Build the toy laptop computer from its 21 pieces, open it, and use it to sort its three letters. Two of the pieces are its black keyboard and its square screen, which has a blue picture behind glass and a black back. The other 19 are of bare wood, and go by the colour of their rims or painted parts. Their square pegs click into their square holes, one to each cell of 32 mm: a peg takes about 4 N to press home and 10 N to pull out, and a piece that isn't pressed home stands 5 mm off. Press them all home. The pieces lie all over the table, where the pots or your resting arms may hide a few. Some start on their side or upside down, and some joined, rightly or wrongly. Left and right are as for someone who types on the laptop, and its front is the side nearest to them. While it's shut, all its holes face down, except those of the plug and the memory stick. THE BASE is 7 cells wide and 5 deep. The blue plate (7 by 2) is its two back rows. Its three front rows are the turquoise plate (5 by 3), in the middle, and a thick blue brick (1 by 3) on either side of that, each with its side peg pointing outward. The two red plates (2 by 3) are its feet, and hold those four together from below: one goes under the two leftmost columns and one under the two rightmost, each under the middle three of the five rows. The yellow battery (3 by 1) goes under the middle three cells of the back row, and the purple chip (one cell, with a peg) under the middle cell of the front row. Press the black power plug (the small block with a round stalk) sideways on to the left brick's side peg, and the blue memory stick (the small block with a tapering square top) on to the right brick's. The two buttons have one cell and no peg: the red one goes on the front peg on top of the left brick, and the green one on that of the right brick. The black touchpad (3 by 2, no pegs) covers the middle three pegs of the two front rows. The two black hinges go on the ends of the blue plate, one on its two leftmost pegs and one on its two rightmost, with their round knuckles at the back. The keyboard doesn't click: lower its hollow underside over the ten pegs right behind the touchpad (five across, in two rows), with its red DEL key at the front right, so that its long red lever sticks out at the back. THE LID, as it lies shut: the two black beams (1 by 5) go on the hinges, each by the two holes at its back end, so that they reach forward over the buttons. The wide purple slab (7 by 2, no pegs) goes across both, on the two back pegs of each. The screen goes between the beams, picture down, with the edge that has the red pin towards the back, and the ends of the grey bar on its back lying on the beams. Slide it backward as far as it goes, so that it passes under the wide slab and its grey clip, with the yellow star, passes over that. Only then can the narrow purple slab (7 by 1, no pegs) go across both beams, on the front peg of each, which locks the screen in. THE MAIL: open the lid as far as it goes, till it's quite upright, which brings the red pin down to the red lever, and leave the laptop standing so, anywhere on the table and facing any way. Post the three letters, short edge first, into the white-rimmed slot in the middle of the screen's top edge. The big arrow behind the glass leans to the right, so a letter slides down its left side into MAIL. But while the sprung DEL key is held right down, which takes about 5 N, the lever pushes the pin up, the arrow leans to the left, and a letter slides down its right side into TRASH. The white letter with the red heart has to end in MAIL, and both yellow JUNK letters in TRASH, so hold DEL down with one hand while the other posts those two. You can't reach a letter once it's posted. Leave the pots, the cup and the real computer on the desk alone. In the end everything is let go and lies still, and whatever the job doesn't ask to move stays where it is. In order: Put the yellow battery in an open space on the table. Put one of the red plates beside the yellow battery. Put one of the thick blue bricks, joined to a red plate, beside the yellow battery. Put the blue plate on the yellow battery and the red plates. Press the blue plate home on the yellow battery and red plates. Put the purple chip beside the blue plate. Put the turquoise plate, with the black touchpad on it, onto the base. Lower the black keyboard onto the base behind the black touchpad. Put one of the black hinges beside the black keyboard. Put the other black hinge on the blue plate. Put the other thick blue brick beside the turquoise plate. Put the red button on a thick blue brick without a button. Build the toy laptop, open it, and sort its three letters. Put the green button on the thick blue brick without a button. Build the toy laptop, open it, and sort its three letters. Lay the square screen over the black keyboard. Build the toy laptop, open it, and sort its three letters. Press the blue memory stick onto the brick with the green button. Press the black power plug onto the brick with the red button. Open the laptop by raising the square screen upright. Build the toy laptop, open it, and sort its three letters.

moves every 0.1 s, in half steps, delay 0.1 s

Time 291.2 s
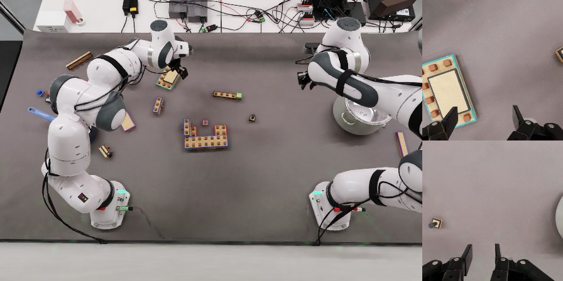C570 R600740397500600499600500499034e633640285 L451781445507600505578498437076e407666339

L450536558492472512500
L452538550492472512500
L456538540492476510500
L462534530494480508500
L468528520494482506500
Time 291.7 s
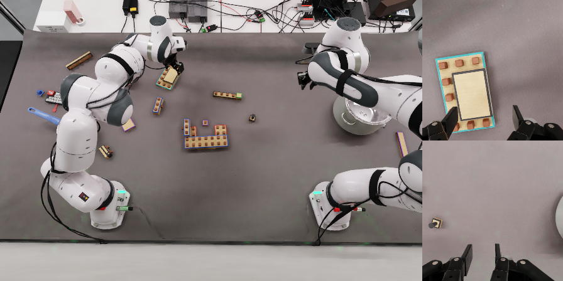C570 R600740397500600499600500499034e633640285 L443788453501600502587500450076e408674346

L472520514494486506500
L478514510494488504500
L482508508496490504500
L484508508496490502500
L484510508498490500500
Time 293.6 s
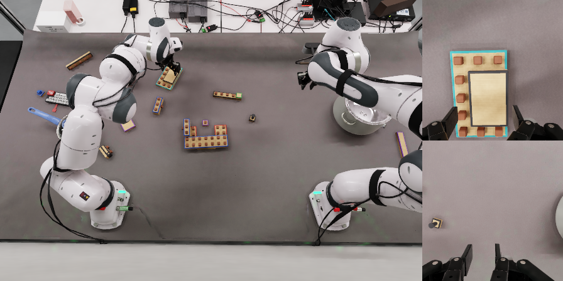C570 R600740397500600499600500499034e633640285 L437795455498600499591502459076e409680350

L506530504
L508520504
L508518506
L510516508502498494500
L510516508502498494500
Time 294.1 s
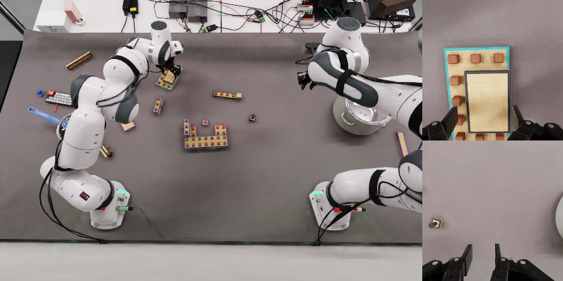C570 R600740397500600499600500499034e633640285 L437800455496600498591502459076e409682351

L510518508504498494500
L508520508502498494500
L508516508502498494500
L508512508502498494500
L508510510504498494500
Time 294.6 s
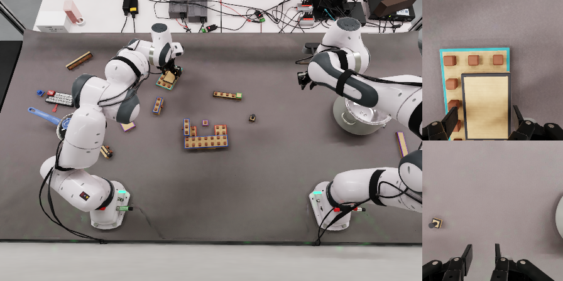C570 R600740397500600499600500499034e633640285 L437803455497600498591502460076e410684352

L510506510504498494500
L510504508502498494500
L508502506
L508502506
L508502506
L508502506
L508502506
L508502506
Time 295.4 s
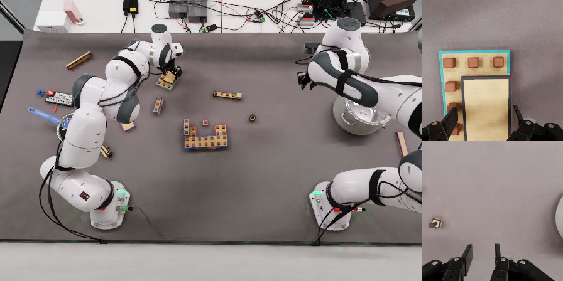C570 R600740397500600499600500499034e633640285 L438803456498600499592502460076e410684352

L506502506
L504502504
L502502502
hold
hold
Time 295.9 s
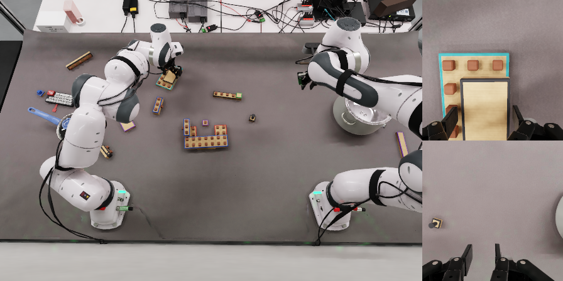C570 R600740397500600499600500499034e633640285 L439803456500600499592500461076e409684352

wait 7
L500502500500502500460
L500502500500502500460
L500504498500502500460
L502504492500502500460
L502504492500502500460
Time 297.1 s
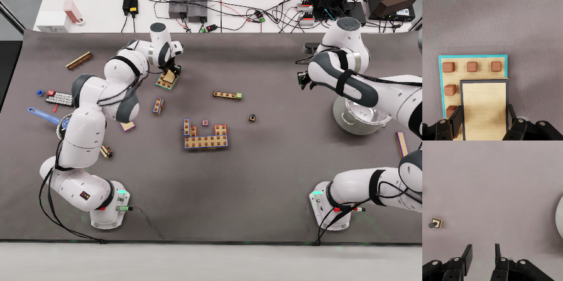C570 R600740397500600499600500499034e633640285 L439802457500600500592500461063e409684352

L502504492500502500460
L502504492
L502504492
L502504492
L500504492
L500504492
L500504492
L500504492
L500504492
L500504492
L500504492
L500504492
L500504492
L500504492
L500504492
L500504492
L500504492
L500504492
L500504492
L500504492
L500504492500500502514
L500504492
L500504492
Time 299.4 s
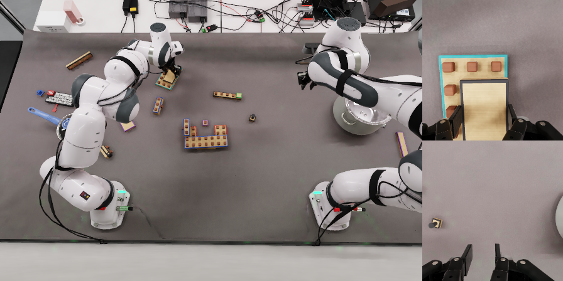C570 R600740397500600499600500499034e633640285 L439803457500600500592500460069e409684352

L500502492500500502496
L494494496500500502490
L492488498500498502491
L496492496
L496492496
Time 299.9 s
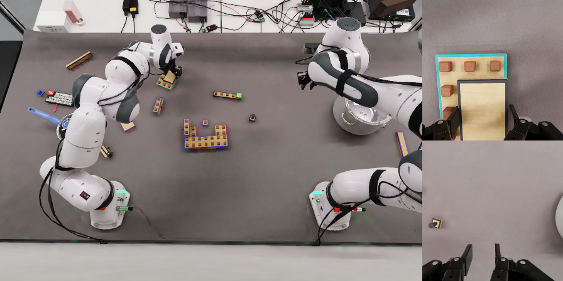C570 R600740397500600499600500499034e633640285 L439804457500600500592500460067e409684352

L496490496
L496490496
L496490496
L496490496
L496490496
L496492496
L496492496
L496492496
L496492496
L496494496
L496494496
L496494496
L496494496
L496494496
L496494496
L496494496
L496494496
L496494496
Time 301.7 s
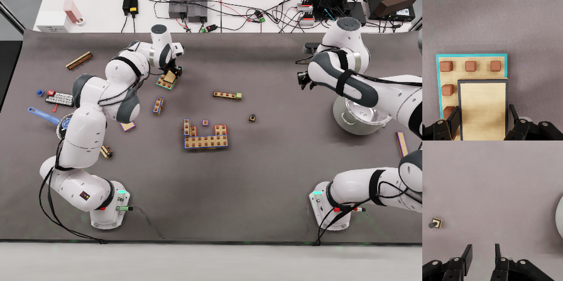C570 R600740397500600499600500499034e633640285 L439804457500600500592501461067e410684352

L496496496
L496498498
L498500498
hold
hold
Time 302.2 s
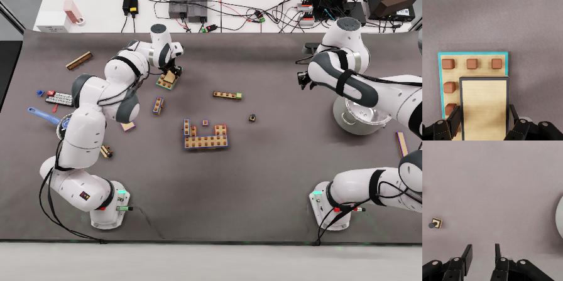C570 R600740397500600499600500499034e633640285 L439803456499600500592500461067e409684352

hold
L500504500
L500508500
L500508500
L500506502
L502504504
L502504504
L502504504
L502504504
L502504504
L502504504
L502504504
L502504504
L502504504
L502504504
L502504504
L502504504
L502504504
L500504504
L500504506
L500504506
L500504506500502500460
L500504506500502500460
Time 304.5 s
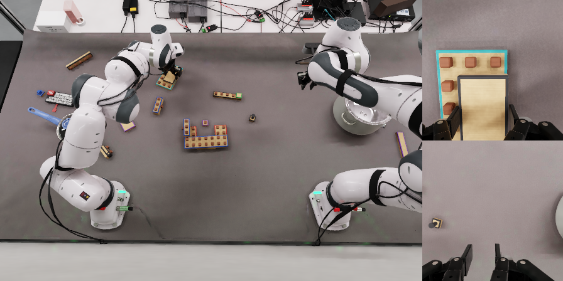C570 R600740397500600499600500499034e633640285 L439804455499600500592500461065e409684352

L500504506500502500460
L500504506500502500460
L500504506500502500460
L500504506500502500460
L500504506
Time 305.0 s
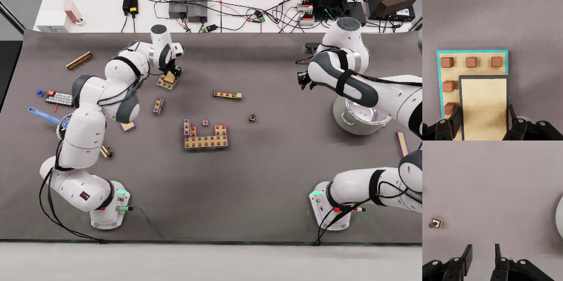C570 R600740397500600499600500499034e633640285 L439803456499600500592501460063e409684352

L500504506
L500504506
L500504504
L500504504
hold
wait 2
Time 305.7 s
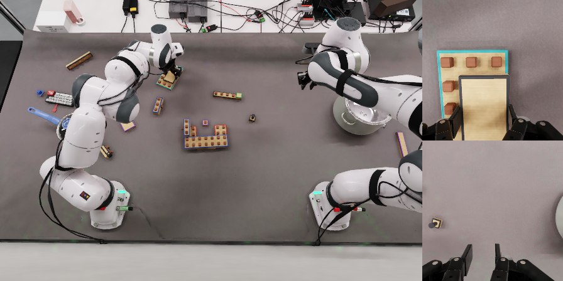C570 R600740397500600499600500499034e633640285 L439804456499600500591500460063e409684352

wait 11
L500474502502498498490
L502446504504498496490
L494424482502496496490
L486404458498492498490
L482400424494486498490
L476404394490480500490
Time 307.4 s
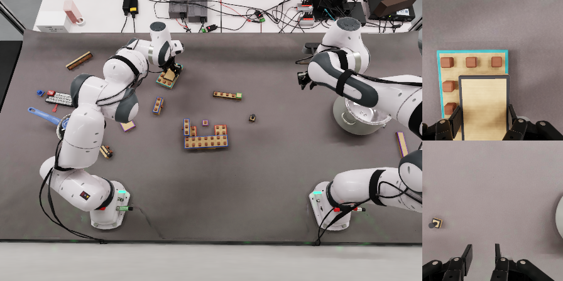C570 R600740397500600499600500499034e633640285 L439798457500600500592500461063e408681350

L474418382490480502490
L482428372492472502490
L488434366494466502490
L492442382496470502490
L498444382500466500490
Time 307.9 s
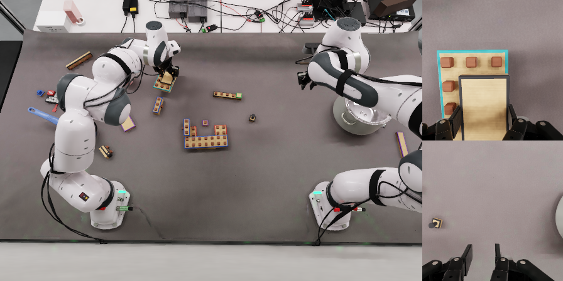C570 R600740397500600499600500499034e633640285 L438790442499600495597499475063e407669342

L500444382502460500490
L498452404504466498490
L502450398504464498490
L504450394504460498490
L510450386504452498490
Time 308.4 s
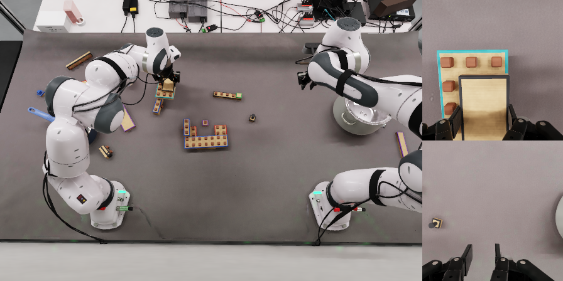C570 R600740397500600499600500499034e633640285 L440786429499600495600501496063e406660333

L516450380504448498490
L520450380504448496490
L520452382504448496490
L522456386504446496490
L524460392504446496490
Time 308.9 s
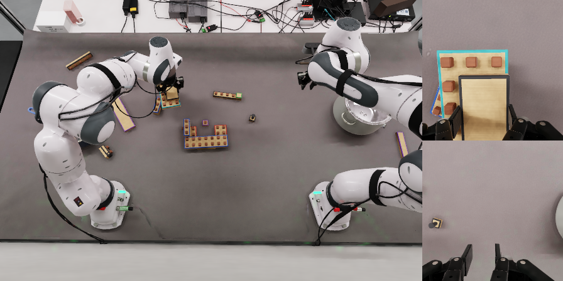C570 R600740397500600499600500499034e633640285 L446782413498600497596503527063e404654323

L528464396504446496490
L530466402504446496490
L534468408504446496490
L536470412504446494490
L540472418504446494490
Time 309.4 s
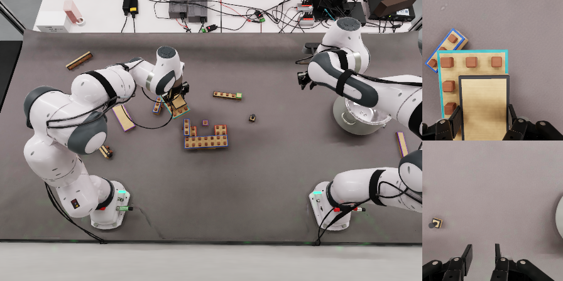C570 R600740397500600499600500499034e633640285 L455779401498600498582503558063e402650316

L542472422504444494490
L544474428504444496490
L548476432504444496490
L554480436504446494490
L560482442504446494490
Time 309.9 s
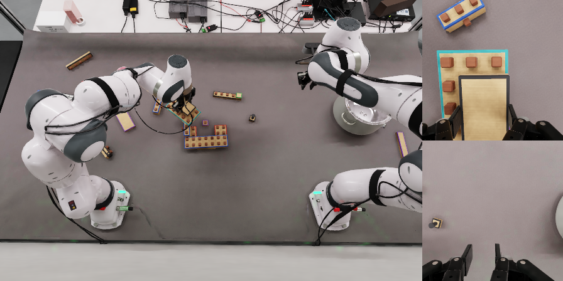C570 R600740397500600499600500499034e633640285 L466779392497600500557501582063e404649313

L566486450504446494490
L572490458504446496490
L576502468502444498490
L578514472502446498490
L556514480500460500490
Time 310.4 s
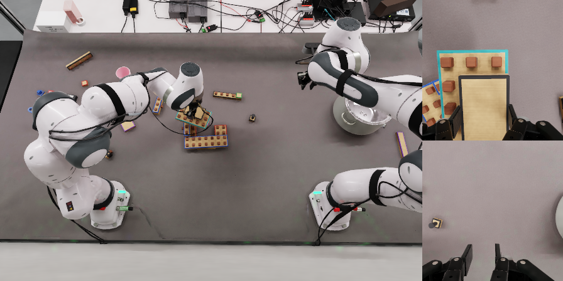C570 R600740397500600499600500499034e633640285 L479779386498600503528498596063e408651311

L546522476498462500490
L536524472496462498490
L532522470494462498490
L524512472494472496490
L520508472494476496490
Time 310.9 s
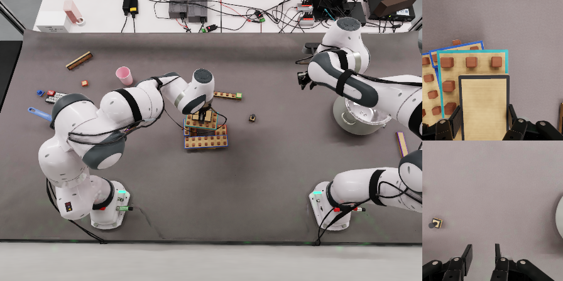C570 R600740397500600499600500499034e633640285 L486786384496600503509497600063e416655311

L516504474494478496490
L514504474494480494490
L512502472494480494490
L510500474496482494490
L514500478496484494490
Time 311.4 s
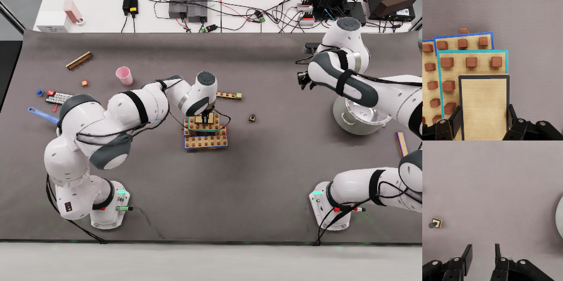C570 R600740397500600499600500499034e633640285 L488789382496600501500499600063e419657312

L518498480498486492490
L518496482498490490490
L516494484498492490490
L512490486498492490490
L508488486498492492490
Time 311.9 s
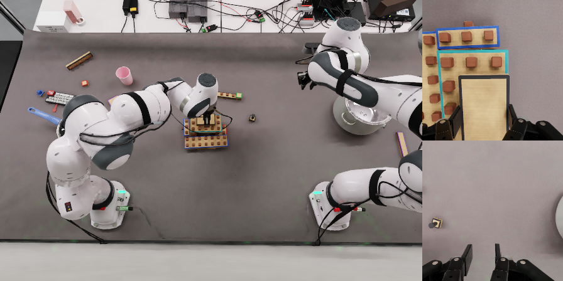C570 R600740397500600499600500499034e633640285 L490791381497600500497499600063e420658312

L506486486498494492490
L506486486498494494490
L506486486498494494490
L506486486498494494490
L504486486498494494490
L504486486498494494490
L504486486500494494490
L502486486500496494490
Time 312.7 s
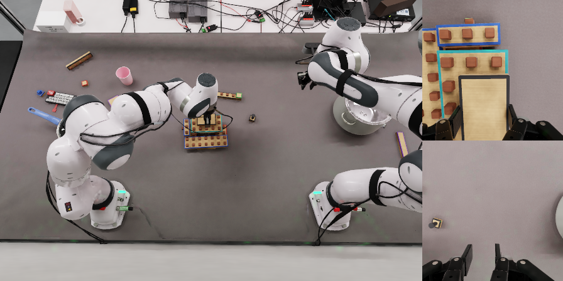C570 R600740397500600499600500499034e633640285 L490791381498600500496500600063e420658312

L502486486500496496490
L500488486498496496490
L500488486498496496490
L498488486498496496490
L496496484498496496490
L492504484498496496490
L492506484498496496490
L490508482
L490510482
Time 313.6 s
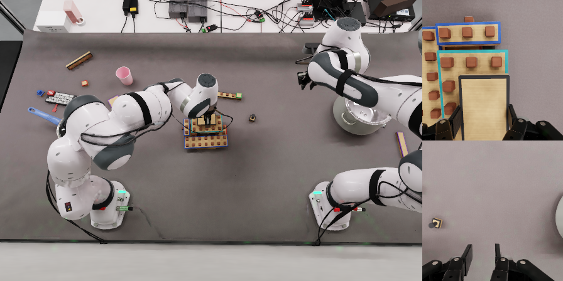C570 R600740397500600499600500499034e633640285 L491792381498600500495499600063e421659312

L488508482
L486508482496496496490
L486506482498498496490
L486504486
L490500488498498494490
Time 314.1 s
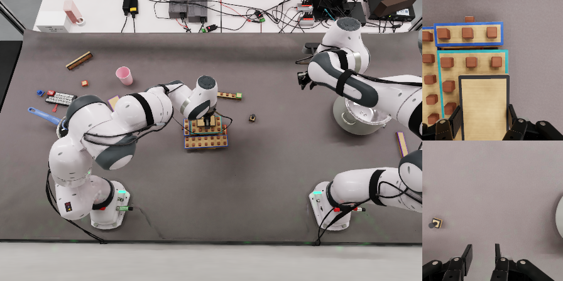C570 R600740397500600499600500499034e633640285 L490795381498600500495500600063e422660312

L492498488498498494490
L492496488498498494490
L492494488498500494490
L492494488498500494490
L492494488498500494490
L492494488498500494490
L492494488498500494490
L490494488498500494490
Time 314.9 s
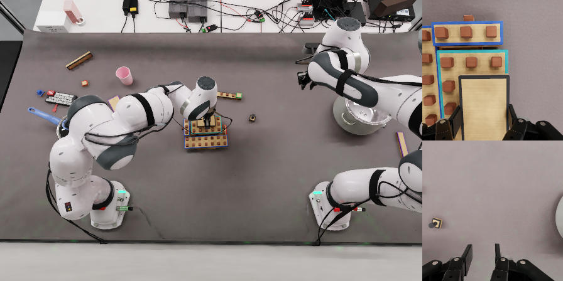C570 R600740397500600499600500499034e633640285 L490795381499600501494499600063e422660312

L490492488
L490490488
L494486488
L496484488
L496484488
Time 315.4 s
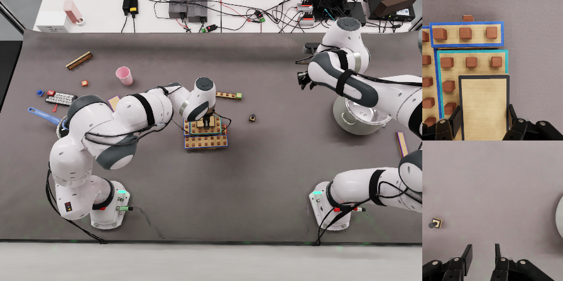C570 R600740397500600499600500499034e633640285 L489796381499600500494499600063e422660312

L496484488
L494486490
L494486490
L494490494
L496494496
hold
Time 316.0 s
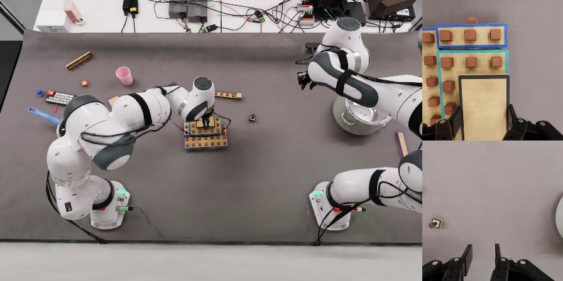C570 R600740397500600499600500499034e633640285 L489794380501600500494500600063e420658312

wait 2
L498504500
L498508500
L498510500
L498510500
L500510500
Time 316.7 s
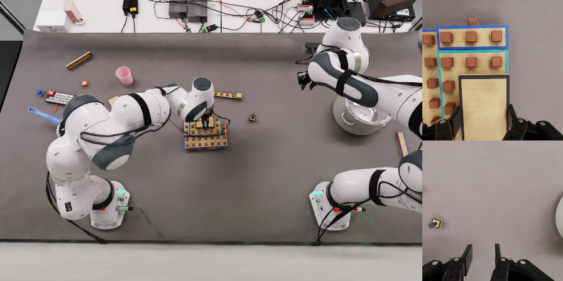C570 R600740397500600499600500499034e633640285 L488795379501600500494500600063e420658312

L500512502
L500512502
L500514504
L500514504
L500514504
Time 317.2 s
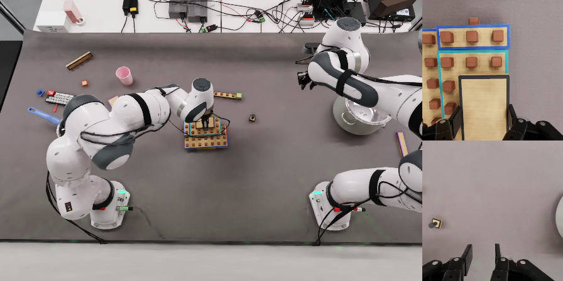C570 R600740397500600499600500499034e633640285 L488796379501600500494500600063e420658312

L502514504
L502514504
L502514504
L502514504
L502514504
L502514504
L502514504
L502514504
L502512502
L504506502
L502504504
L502504504
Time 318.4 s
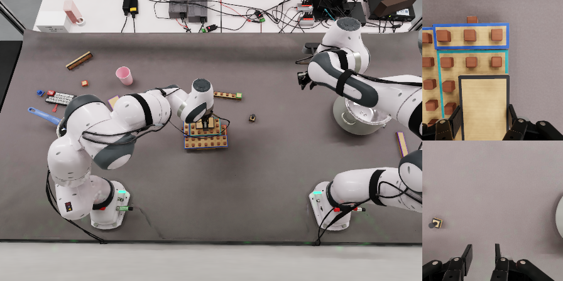C570 R600740397500600499600500499034e633640285 L488797379501600500494500600064e421659312

L502504504
L502504504
L502504504
L502504504
L502504504
L502504502
L502504502
L502504502
L504504504
L504506506
L504506506
L502506504
L500506504
L500506504
L500506504
L500506504
L500506504
L500506504
L500506504
L500506504
L500506504
L500506504
L500506504
L500506504
L500506504
L500506504
L500506504
L500510502
L498516500500498500490
L498516500
L498518500
L498518500
L498518500
L498518498
L498516498
L498516498
L498516498
L498516498
L498516498
L498516498
L498516498
L498516498
L498516498
L498516498
L498516498
L498516498
L498516498
L498516498
L504510504500500498490
L510502510498500496490
L506504506494500498490
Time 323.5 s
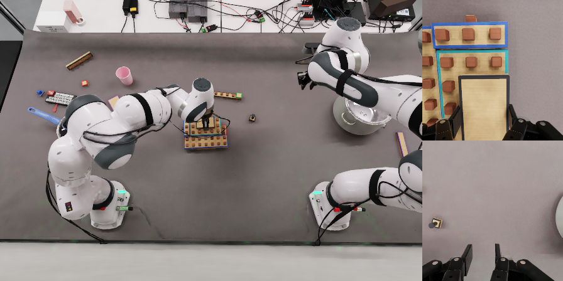C570 R600740397500600499600500499034e633640285 L489797380502600499495501600063e421659313

L500506502492500498490
L496506498494500500490
L492506494
L490506492
L490504490
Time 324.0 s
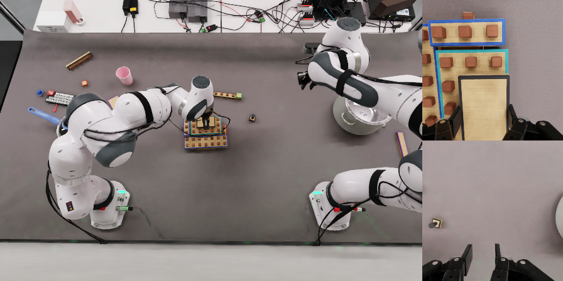C570 R600740397500600499600500499034e633640285 L489797381503600497494503600064e421660314

L488504490
L486506488
L486506486496500502490
L488506488
L488506490498500502490
L488506490
L488506490
L488506490
L488506490
L488506490
L488506490
L488506490
L488506490
L488506490
L488506490
L488506490
L488506490
L488506490
L490502490
L494498490498500498490
L492498490
L492498490
L492498490
L492498490
L492498490
L492498490
L492498490
L492498490
L492498490
L492498490
L492498490
L492498490
L492498490
L492498490
L492498490
L492498490
L492498490
L492498490
L492498490
L490496486
L486496484
L486496484
L488496484
L488496484
L488496484
L488496484
L488496484
L488496484
L488496484
L488496484
L488496484
L488496484
L488496484
L488496484
L488496484
L488496484
L488496484
L488496484
L488496484
L488496484
L486494482
L484492480
L484492480
L484492480
L484492480
L486492482
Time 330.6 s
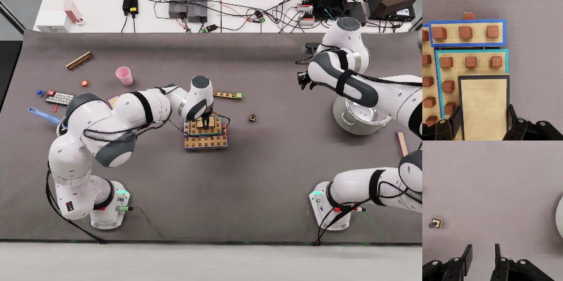C570 R600740397500600499600500499034e633640285 L489797380504600497494504600064e421660314

L488492484
L496486490
L500480496
L502480496
L500480496
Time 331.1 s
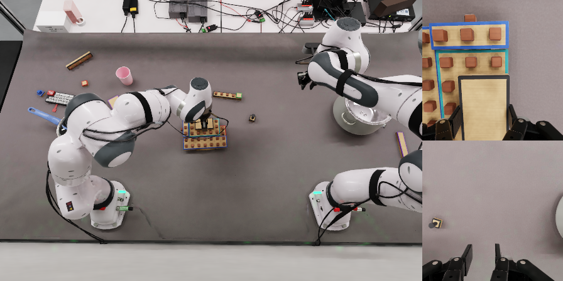C570 R600740397500600499600500499034e633640285 L487798379503600496494504600064e420659314

L502480496
L502480496
L500480496
L500480496
L502480496
L502480496
L502480496
L502480496
L496490492502500500490
L490500488504500502490
L484526488506500506490
L480550490506500510490
L480576490504500510490
L482600490504500510490
L492600494506500506490
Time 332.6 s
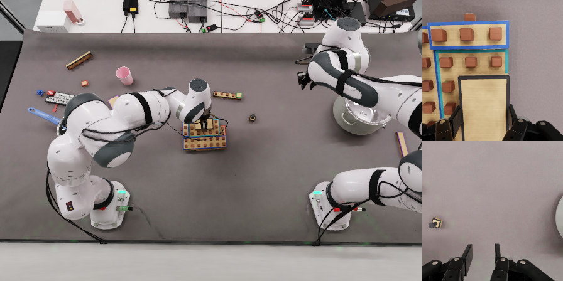C570 R600740397500600499600500499034e633640285 L487799378504600498494502600064e420659314

L502600500506500502490
L500500500500500500490
hold
L490498496
L490498496
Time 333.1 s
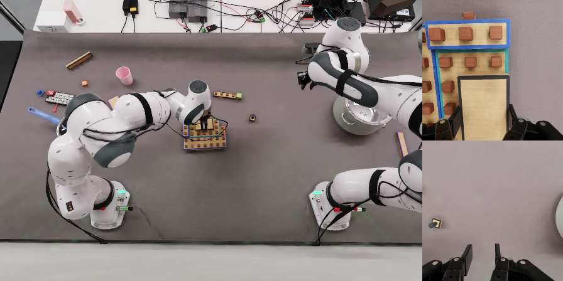C570 R600740397500600499600500499034e633640285 L487800378504600498495502600064e420659314

L490498496500500500514
L490498496
L490498496
L494496498500500500496
L500492502500500500490
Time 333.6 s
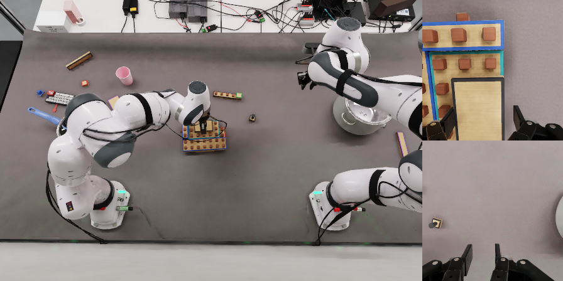C570 R600740397500600499600500499034e633640285 L486801378504600498495502600077e420659314

L502492502500500500491
L500498512
L502498512
L504496512
L504496512
L504496512
L504496512
L504496512
L504496512
L510466518504500494500
L518434522506498490500
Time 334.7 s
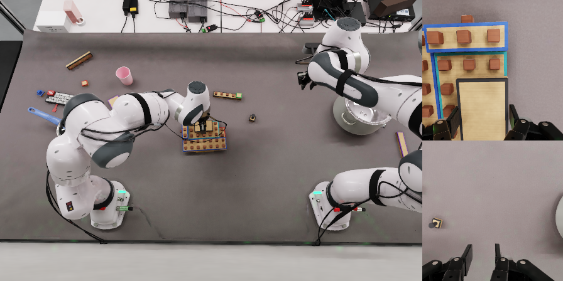C570 R600740397500600499600500499034e633640285 L486800376504600497495503600067e419658313

L506410526506498490522
L492390526504498492522
L460396528502498496520
L432412522498500502506
L426436514
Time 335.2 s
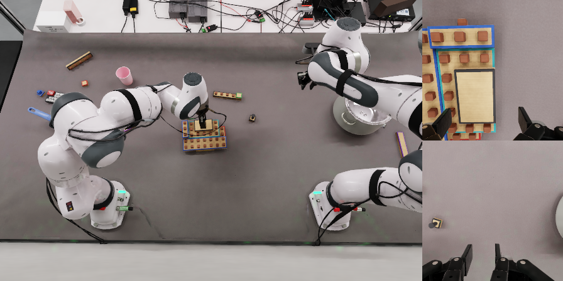C570 R600740397500600499600500499034e633640285 L484787383508600500493501600089e413654312

L418452518496502504500
L416462524498504504500
L412464532498506504500
L434470522498506504500
L434468524498506504500
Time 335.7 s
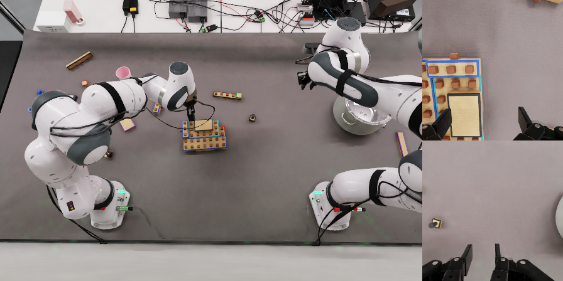C570 R600740397500600499600500499034e633640285 L470782390506600499493501600089e405650312

L430468526498506502500
L420468532500506502500
L434470524
L430470524
L428468524
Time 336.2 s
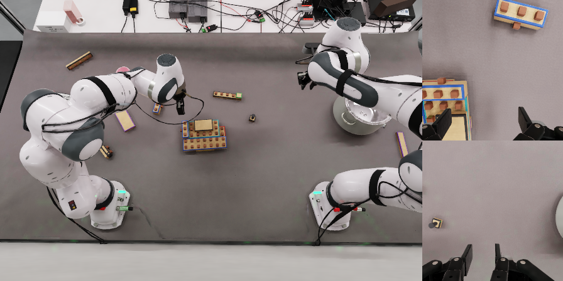C570 R600740397500600499600500499034e633640285 L458780396506600499495501600089e401648313

L418468530498506502500
L434472522498506502500
L430472522498506502500
L428472524500506502500
L418472528500506502500
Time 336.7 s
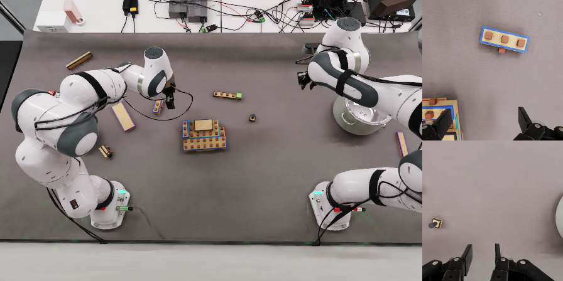C570 R600740397500600499600500499034e633640285 L446778403505600499496501600089e397647315

L434474520
L428474520
L426474520498506502500
L416474524498506502500
L432474518498506502500
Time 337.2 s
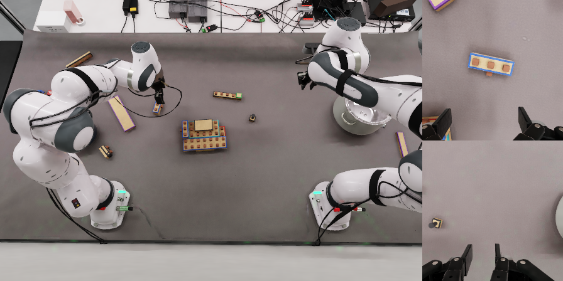C570 R600740397500600499600500499034e633640285 L432777409504600500498501600089e393647316

L428474518
L426474520500506502500
L416474524500506502500
L432476516
L428476516
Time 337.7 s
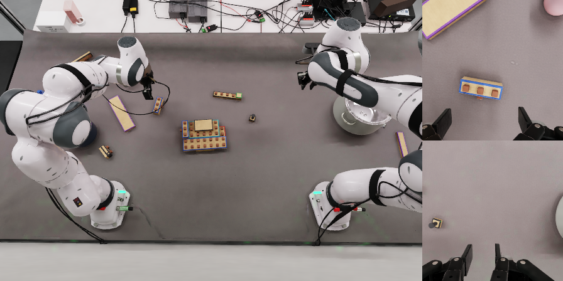C570 R600740397500600499600500499034e633640285 L418776415503600500499500600089e390646317

L426476516498506502500
L416476520498508502500
L432476516498506502500
L428476518
L426476520500506502500
